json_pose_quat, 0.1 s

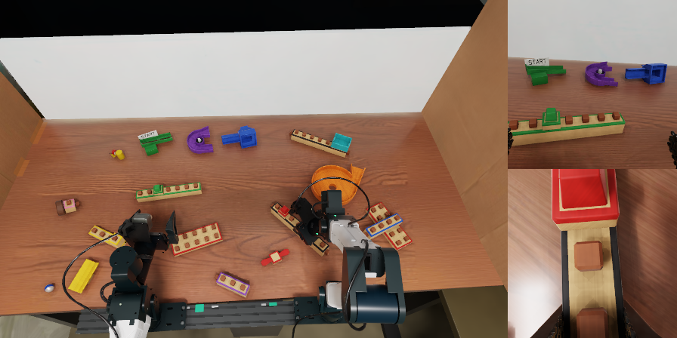R 246 -196 35, 38 38 -84, 66 -75 -5, 32. L 240 231 171, 99 -13 -10, -12 -99 8, 103. Camera -150 -30 964, 56 -2 -83, -4 -100 0
{"right": {"position": [0.246, -0.196, 0.035], "rotation": [0.118, -0.901, -0.332, -0.252], "gripper": 0.032}, "left": {"position": [0.240, 0.231, 0.171], "rotation": [0.070, 0.740, -0.020, 0.669], "gripper": 0.103}}

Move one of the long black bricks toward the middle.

{"right": {"position": [0.239, -0.185, 0.049], "rotation": [0.145, -0.841, -0.441, -0.278], "gripper": 0.000}, "left": {"rotation": [0.069, 0.739, -0.021, 0.669]}}
